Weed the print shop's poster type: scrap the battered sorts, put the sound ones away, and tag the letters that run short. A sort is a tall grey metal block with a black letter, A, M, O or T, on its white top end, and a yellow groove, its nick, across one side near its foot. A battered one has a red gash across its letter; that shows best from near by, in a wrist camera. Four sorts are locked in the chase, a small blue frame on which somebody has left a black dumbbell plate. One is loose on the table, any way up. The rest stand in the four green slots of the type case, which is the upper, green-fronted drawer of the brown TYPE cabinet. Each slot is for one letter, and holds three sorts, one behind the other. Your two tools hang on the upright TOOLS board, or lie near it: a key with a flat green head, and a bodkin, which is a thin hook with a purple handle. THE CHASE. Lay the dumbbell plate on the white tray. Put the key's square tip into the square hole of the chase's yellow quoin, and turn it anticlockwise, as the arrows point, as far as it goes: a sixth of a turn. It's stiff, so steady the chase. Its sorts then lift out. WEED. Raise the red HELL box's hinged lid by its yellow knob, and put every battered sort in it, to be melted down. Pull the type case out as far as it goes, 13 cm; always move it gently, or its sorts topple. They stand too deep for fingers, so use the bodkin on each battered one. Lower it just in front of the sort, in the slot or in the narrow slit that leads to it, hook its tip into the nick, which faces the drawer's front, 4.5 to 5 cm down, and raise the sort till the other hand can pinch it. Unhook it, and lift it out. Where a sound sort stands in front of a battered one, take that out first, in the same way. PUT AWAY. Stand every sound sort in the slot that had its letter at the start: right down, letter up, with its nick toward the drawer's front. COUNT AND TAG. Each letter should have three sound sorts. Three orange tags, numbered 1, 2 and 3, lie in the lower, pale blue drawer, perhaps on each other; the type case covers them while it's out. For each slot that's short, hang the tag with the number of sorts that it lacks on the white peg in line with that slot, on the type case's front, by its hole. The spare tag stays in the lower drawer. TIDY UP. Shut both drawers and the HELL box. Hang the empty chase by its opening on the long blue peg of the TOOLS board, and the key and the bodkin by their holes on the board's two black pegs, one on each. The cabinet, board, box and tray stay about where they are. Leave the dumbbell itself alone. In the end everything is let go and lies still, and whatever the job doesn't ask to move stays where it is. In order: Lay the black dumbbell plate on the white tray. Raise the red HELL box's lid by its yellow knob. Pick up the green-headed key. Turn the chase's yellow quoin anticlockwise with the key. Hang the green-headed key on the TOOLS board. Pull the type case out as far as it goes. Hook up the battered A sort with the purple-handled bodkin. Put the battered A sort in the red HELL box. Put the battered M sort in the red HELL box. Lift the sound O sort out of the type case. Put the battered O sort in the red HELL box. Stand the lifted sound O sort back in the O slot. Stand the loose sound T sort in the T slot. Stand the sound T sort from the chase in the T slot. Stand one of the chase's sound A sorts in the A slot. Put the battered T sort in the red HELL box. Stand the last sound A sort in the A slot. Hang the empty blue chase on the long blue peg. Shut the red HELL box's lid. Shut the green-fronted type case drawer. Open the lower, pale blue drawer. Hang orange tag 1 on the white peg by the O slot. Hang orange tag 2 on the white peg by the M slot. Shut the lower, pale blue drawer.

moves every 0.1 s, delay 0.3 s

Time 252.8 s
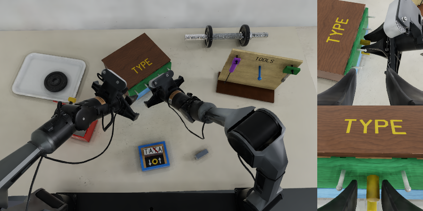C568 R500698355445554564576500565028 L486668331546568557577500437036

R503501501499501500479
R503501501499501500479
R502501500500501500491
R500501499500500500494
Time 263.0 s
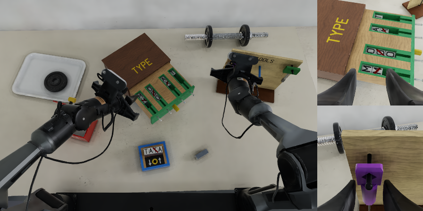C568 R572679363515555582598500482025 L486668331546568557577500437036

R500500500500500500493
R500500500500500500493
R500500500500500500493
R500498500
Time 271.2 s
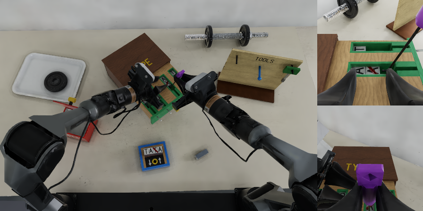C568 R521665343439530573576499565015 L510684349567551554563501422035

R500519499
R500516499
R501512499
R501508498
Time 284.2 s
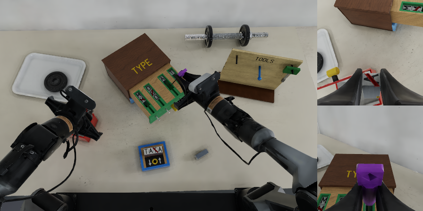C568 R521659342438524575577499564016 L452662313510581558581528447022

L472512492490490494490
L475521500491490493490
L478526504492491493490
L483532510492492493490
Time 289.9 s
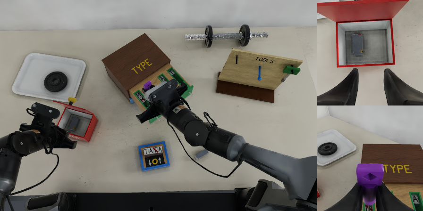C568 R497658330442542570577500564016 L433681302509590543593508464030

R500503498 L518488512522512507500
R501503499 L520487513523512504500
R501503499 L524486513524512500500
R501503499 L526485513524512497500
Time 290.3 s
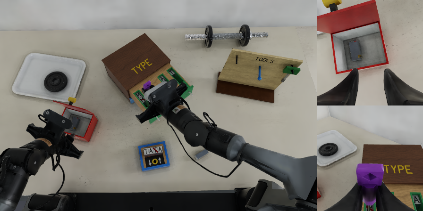C568 R497658330441541569576500565016 L437680302505584554585524454030

R501503499 L532483514523513493500
L538481514521514490500
L541481515517514488500
L541481514513513488500
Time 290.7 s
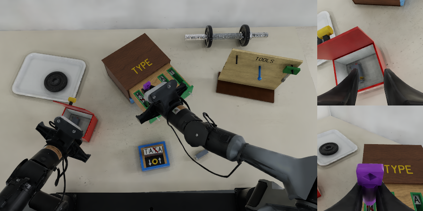C568 R497659329441542569576500565016 L446678306515568572577537449030

L533485511508510490500
L526488508505508492500
L518490506503505494500
L513491505503504495500
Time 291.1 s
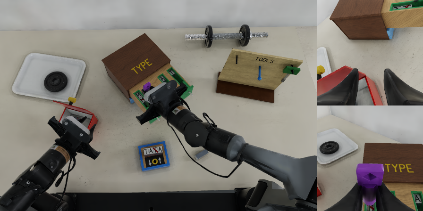C568 R497659329441542569576500565016 L457674310530557577574536444030

L510491505503503496500
L509491505503502497500
L509491505502502497504
L509490505503502496500
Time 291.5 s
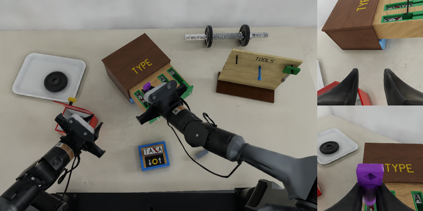C568 R497659329441542569576500565016 L460674311534555576574534442030

L513488506503503495500
L516487507504504494500
L527485512503507490500
L538483516503511487500
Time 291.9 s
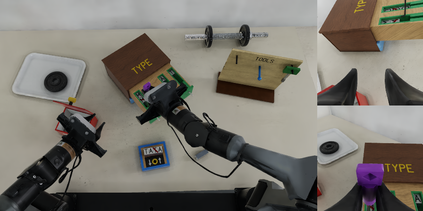C568 R497659329441542569576500565016 L462674311537555575573533440033

L533483514503509488500
L532489518498509487500
L532497523494509487500
L528497521494507488500
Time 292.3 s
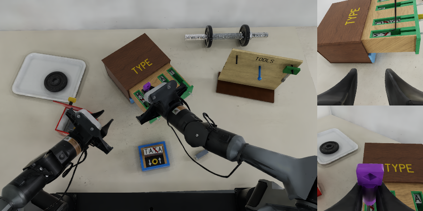C568 R497659329441542569576500565016 L471673315548551571570527433033

L527504521491508488500
L524506523490507488500
L520504520491506489500
L517503517495505492500
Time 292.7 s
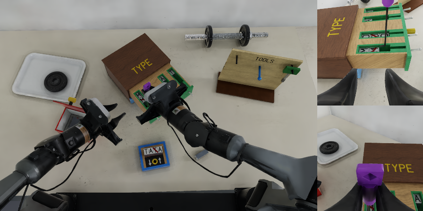C568 R497659329441542569576500565016 L478676321557552563567514427033

L515503516498503494500
L514503516500502496500
L512500515502501496500
L511497514502501496500
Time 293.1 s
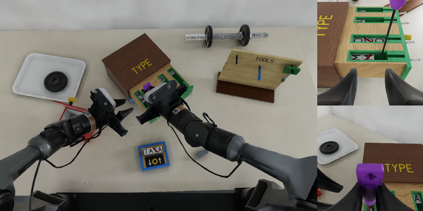C568 R497659329441542569576500565015 L484681327565554553564500423033

L509494510503501496500
L508493509503501497500
L508494509504501497500
L508495510504500498500
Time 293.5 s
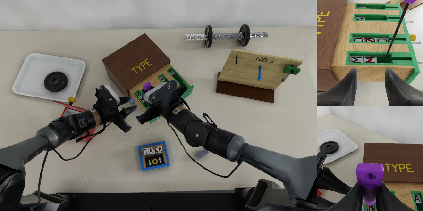C568 R497659329441542569576500565015 L485684329565554553563499423033

L508495511504500498500
L508494511504500497500
L506493509503500497500
L505491507503500497500
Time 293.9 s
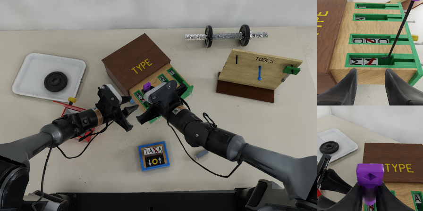C568 R497659329441542569576500565015 L487686331565554553563500422033

L505490506503500497500
L505490505503500497500
L504490505503500497500
L504490505503500497500
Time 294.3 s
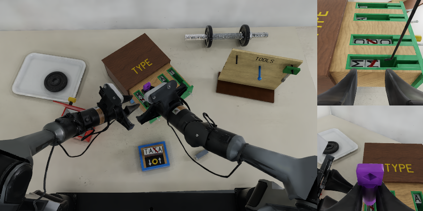C568 R497659329441542569576500565015 L487686332565554553563500422033

L503492504502500498500
L502494503
L501497501
hold
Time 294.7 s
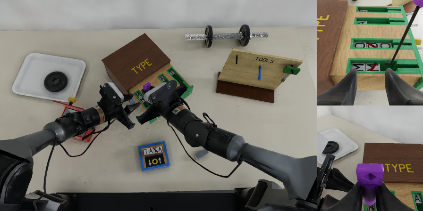C568 R497659329441542569576500565015 L488684333566552554563500423033

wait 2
R500501498500501499490
R501503497500502499490
R501507498
R501510499
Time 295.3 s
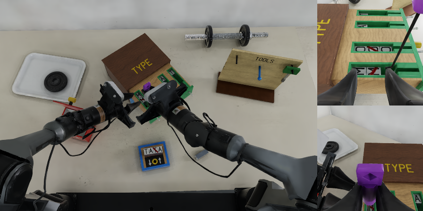C568 R497659329441542569576500565015 L488684333566552554563501422033

R500513499
R499517499
R498519500
R498520500
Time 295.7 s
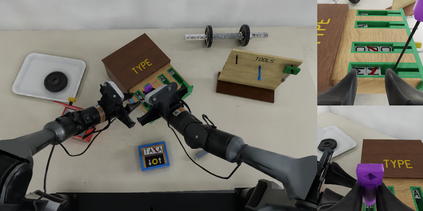C568 R498663329443544569577500564015 L488684333566552554563501422034

R498518501
R497515501
R497511503
R498509505502501502490
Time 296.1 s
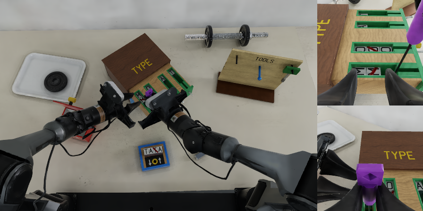C568 R498671328443545569577500564016 L488684333566552554563501422033

R498504505
R499500503
R498498503504501502490
R497498502505501502490
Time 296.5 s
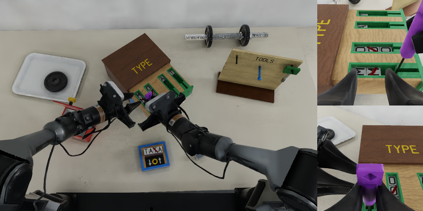C568 R497674329443544569577501564016 L488684333566552554563501422033

R496497503506500503490
R496497503506500504490
R496497502505500503490
R497497501503500502490
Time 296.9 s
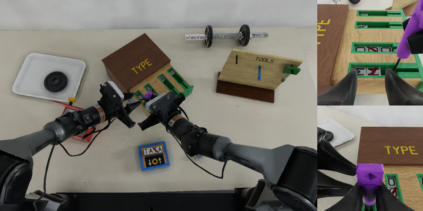C568 R497674330443541571578500563016 L488684333566552554563501422033

R497495501504500503490
R497494501505500503490
R498491501507500504490
R498488500507500505490
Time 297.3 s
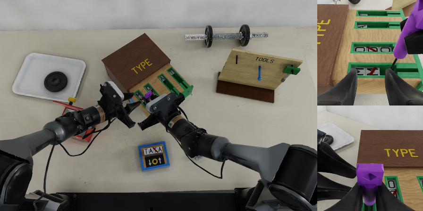C568 R497674330442539571577500563016 L488684333566552554563501422033

R499486499508500505490
R499484499509500506490
R499483499509500506490
R499482498509500506490
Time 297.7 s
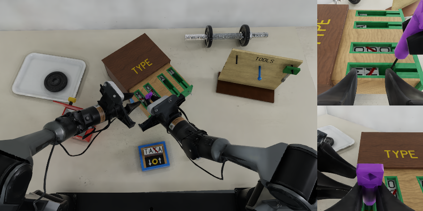C568 R497674329441535573577500563016 L488684333566552554563501422034

R500481497509500506490
R501482495508500506490
R502481494508500506490
R502480493508500507490
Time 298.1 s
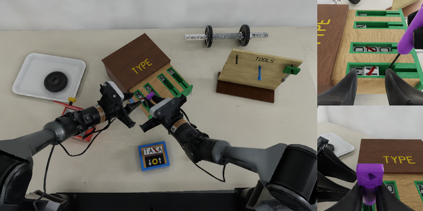C568 R498672329440528575578499563016 L488684333566552554563501422034

R501481495507500506490
R499484498506500505490
R498486499504500504490
R498487499504500503490
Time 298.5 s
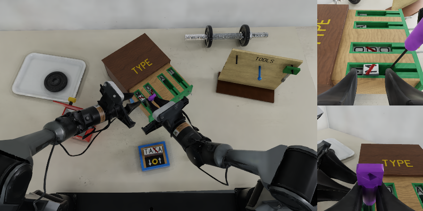C568 R499670327439523576578499563016 L488684333566552554563501422034

R497487499504500503490
R497487499504500503490
R499489500503500503490
R500492501
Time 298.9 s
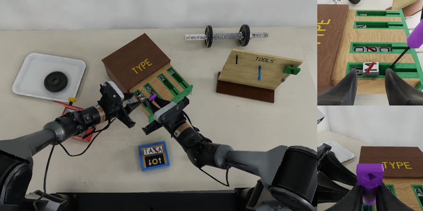C568 R499669327439522576578499563016 L488684333566552554563501422034

R500494501
R500495501
R500496501
R500497501
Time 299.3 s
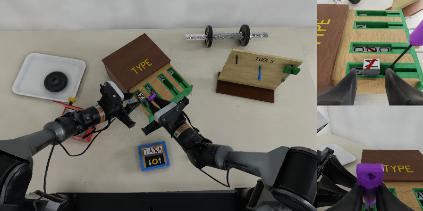C568 R499668327438520576577499563016 L488684333566552554563501422034

hold
hold
hold
L500501503501501500500
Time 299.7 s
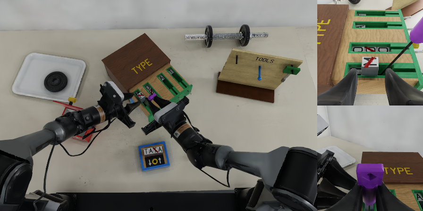C568 R499667327438519576578499563016 L488684333566552554563501422034

L499502505
L499502504
L500502504
L504503505501502500500
L508503506
L507503505
L507503505
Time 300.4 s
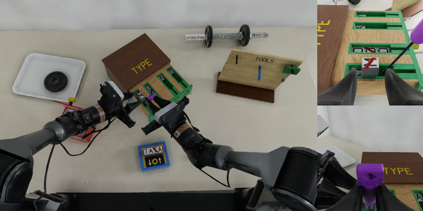C568 R499667327438519576578499563016 L489684334567551554563500422034

L507504506
L508504507
L508504507
L508503507
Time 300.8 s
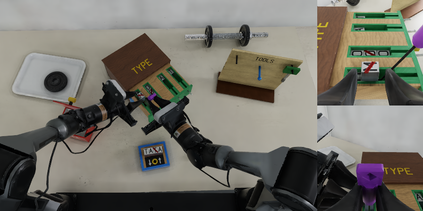C568 R499667327438519576578499563016 L490684335568551554562500422034

L506504505
L503504504
L500504503
L499504503
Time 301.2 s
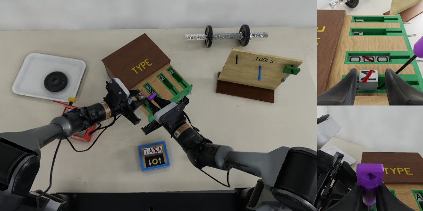C568 R499667327438519576578499563016 L493684336568550554562500421034

L499504503
L499504503500500501478
L499504503500500501478
L499503502500500500489
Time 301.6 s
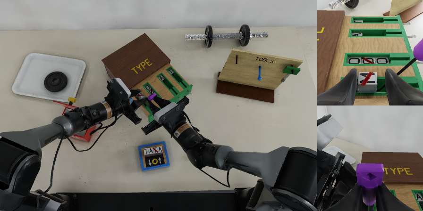C568 R499667327438519576577499563016 L493685337568550554562500421028

L499502501500500500491
L500502501500500501491
L500502500499500500491
L500502500
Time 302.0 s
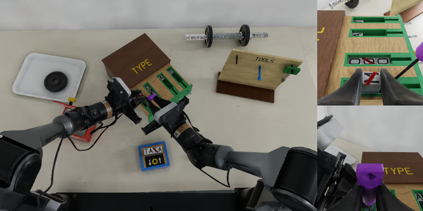C568 R499667327438518576577499563016 L494685337568550554562500421022

L499502501
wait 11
R501502497
R503504495
R505506493
R506508491
R506507493 L500496500
R505506495 L500490500
R504501499496501497490 L500483499
R504495502494501495490 L500476499
R502494503492501494490 L501475498
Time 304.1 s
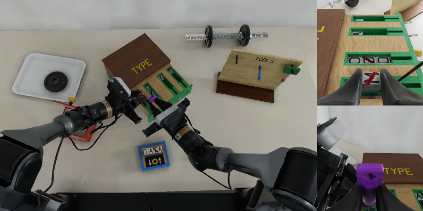C568 R499666325438516576577499563016 L493685337568551553562500421022

R501497502491501493490 L501479498
R502501501492501493490 L500483498
R502504501492500494490 L500485498
R502507500493500494490 L501486498
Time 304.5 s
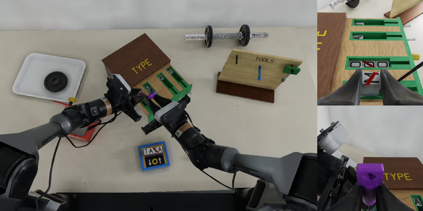C568 R499660326438519576577499563016 L493681337567552553562499421022

R502508500493500495490 L501487498
R502508500493500495490 L500488498
R502507499493500495490 L500489499
R502509499493499495490 L501489498
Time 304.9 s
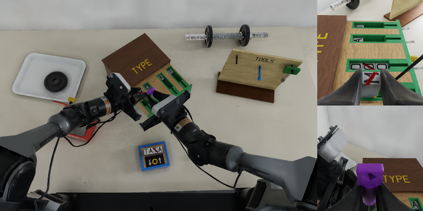C568 R498657327439523576578499563016 L493680337567552552562499421022

R502512498494499496490 L501489498
R501514497494499496490 L501492499
R501515496495499496490 L500495499
R501515496495499496490 L500498500
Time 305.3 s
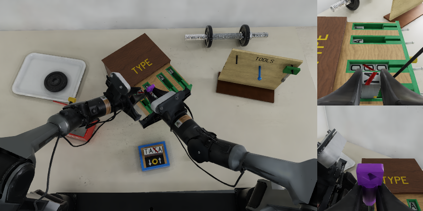C568 R499655328440525576578499562016 L493678337568551553562500421022

R501515496495499497490
R501513496496499497490
R501510498497499498490
R501508499
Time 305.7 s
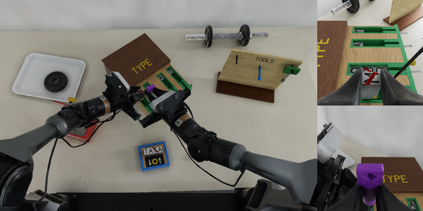C568 R499656327440528575578499563016 L493677337568551553562500421022

R502506499
R501504499
R501502500
hold
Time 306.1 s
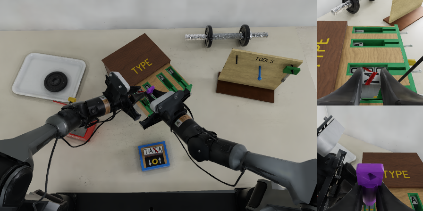C568 R499658327440530574578499563016 L493677337568551553562500421022

hold
hold
hold
L496497496505497503490
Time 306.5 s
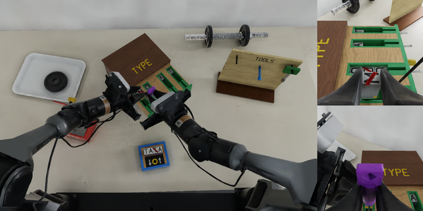C568 R499658327440531574578499563016 L493677337568551553562500421022

L492495493509494506490
L486495489512491510490
L483496487512490512490
L481497486509491513490
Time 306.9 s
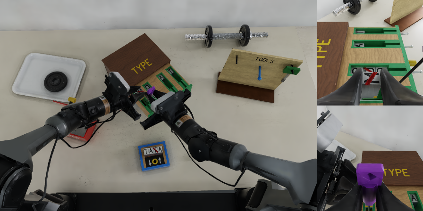C568 R499658327440531574577499563016 L492675336564549559564507424022

L480496486506492513490
L479496484502493511490
L479496481499494510490
L478496480495495507490
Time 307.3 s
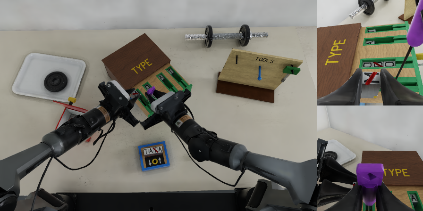C568 R499658327440531574577499563016 L487672332551550570569525432022

L477497480493497505490
L483500483492498502490
L487503488494499502490
L486503488494498502490
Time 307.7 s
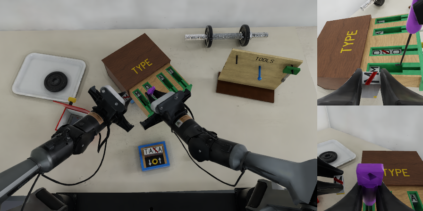C568 R499658327440531574577499563016 L481669327544554571571528435022

L483501486493497502490
L477500481491496500490
L472501478489496498490
L467503476489495496490
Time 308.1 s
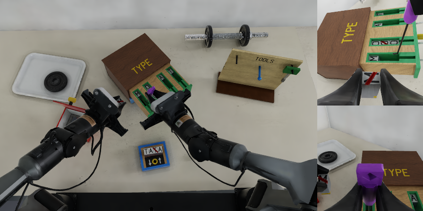C568 R499658327440531574577499563016 L477668323543559569571525434022

L466505473488495495490
L475506478491496495490
L474509479489494499490
L470512479487491503490
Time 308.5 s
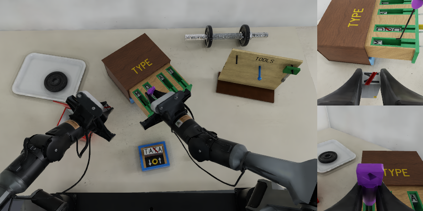C568 R499658327440531574577499563016 L466666317540563566577516438022

L472512482488491503490
L469514483488489508490
L467513484488488511490
L463518489486485512490
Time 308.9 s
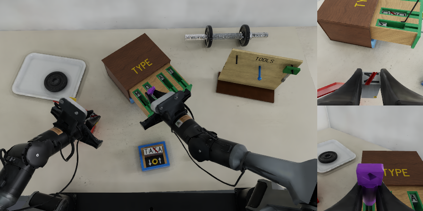C568 R499658327440531574577499563016 L456669310534572561583509444022

L463522494485484511490
L469527506485485506490
L475531516485485502490
L482529517488489500490
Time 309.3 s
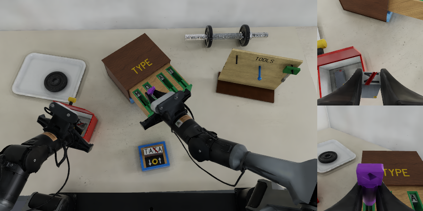C568 R499658327440531574577499563016 L446673306518581556588512455022

L487528522491491497490
L490530525493492495490
L491529527494493495490
L495532519496495496490
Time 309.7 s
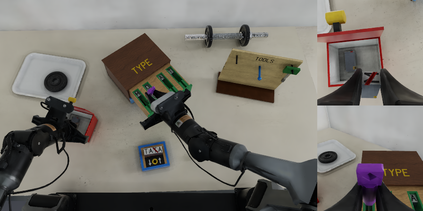C568 R499658327440531574577499563016 L438683310509589544594507467022

L497532512498497498490
L499532505
L499525500
L499522498
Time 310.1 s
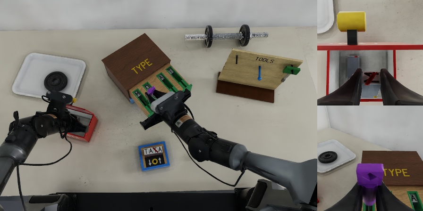C568 R499658327440531574577499563016 L436692318511591541596501473022

L500520497
L500520497
L500518496
L500516496
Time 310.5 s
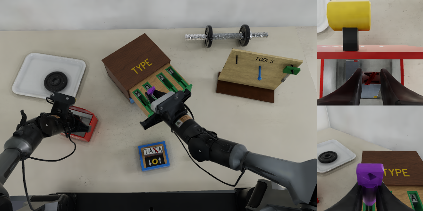C568 R499658327440531574577499563016 L436698319511590541596501473022

L500515495
L500515495
L500515495
L500513495
